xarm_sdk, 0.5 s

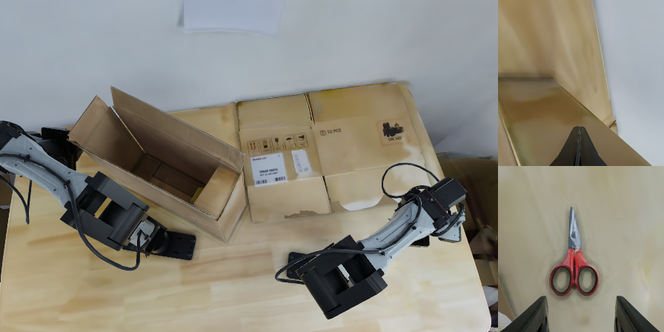R 122 -425 103, 0 -35 -94, -100 -1 0, 44. L 179 429 209, 56 -10 -82, 83 3 56, 0. Camera -99 -40 970, 36 6 -93, 16 -99 0
right.set_servo_cartesian([122.0, -425.1, 103.1, 179.8, -20.5, -89.5])
right.set_gripper_position(383)
left.set_servo_cartesian([178.7, 429.2, 209.1, 145.5, 5.9, 87.9])
left.set_gripper_position(0)

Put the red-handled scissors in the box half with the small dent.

right.set_servo_cartesian([130.4, -446.8, 58.6, 179.7, -20.8, -90.8])
right.set_gripper_position(381)
left.set_servo_cartesian([178.5, 429.0, 209.1, 145.5, 5.9, 88.0])
